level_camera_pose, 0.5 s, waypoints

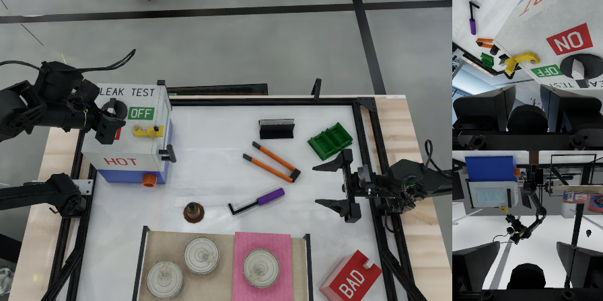R 224 828 304, -100 -2 3, -3 -2 -100, 80. L -267 730 431, 58 74 33, -72 28 63, 30. Camera 1034, -1 90 43, 100 1 0
R556707326400498503497498400080 L433682358558574533428528563030

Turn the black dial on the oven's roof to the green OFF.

L424689376522593528402520509029
